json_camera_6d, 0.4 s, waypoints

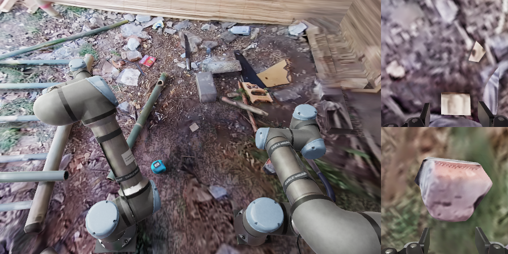R 452 155 1045, 12 67 73, 51 -67 53, 58. L -555 -120 1345, -3 58 81, 89 39 -25, 61. Camera 1070, 1 -57 -82
{"right": {"position": [0.452, 0.155, 1.045], "rotation": [-0.849, -0.310, 0.428, 0.514, -0.674, 0.530], "gripper": 0.058}, "left": {"position": [-0.555, -0.120, 1.345], "rotation": [0.464, -0.710, 0.530, 0.885, 0.395, -0.246], "gripper": 0.061}}

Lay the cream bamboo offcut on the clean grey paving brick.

{"right": {"position": [0.452, 0.155, 1.045], "rotation": [-0.849, -0.310, 0.429, 0.514, -0.674, 0.530], "gripper": 0.058}, "left": {"position": [-0.553, -0.108, 1.361], "rotation": [0.451, -0.696, 0.559, 0.891, 0.389, -0.234], "gripper": 0.052}}
